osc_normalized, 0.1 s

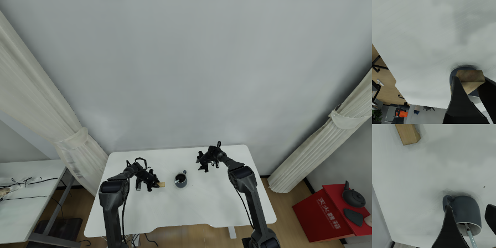R 470 -101 137, 10 36 -93, -97 -18 -17, 47. L 370 190 119, -9 -47 -88, 99 3 -12, 28. Camera -43 17 1117, 68 -4 -73, -8 -100 -1

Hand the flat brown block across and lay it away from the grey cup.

[0.070, -0.040, -0.019, -0.032, -0.055, 0.025, 0.06, 0.025, 0.043, -0.030, -0.016, -0.023, -0.009, 0.76]
